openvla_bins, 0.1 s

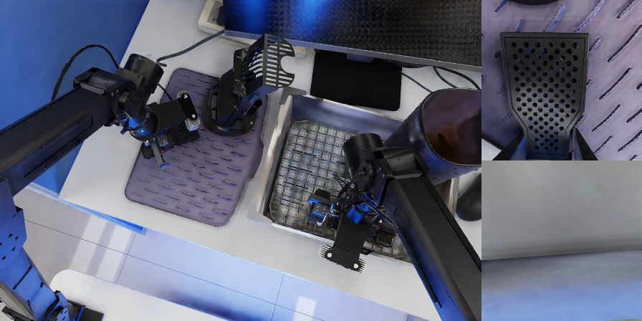R 196 129 729, -6 49 87, -94 -33 12, 80. L -169 -45 800, 16 24 96, 39 88 -28, 36. Camera 771, -1 -30 -96

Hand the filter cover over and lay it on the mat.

128 128 128 128 128 128 218 128 128 128 128 128 128 64
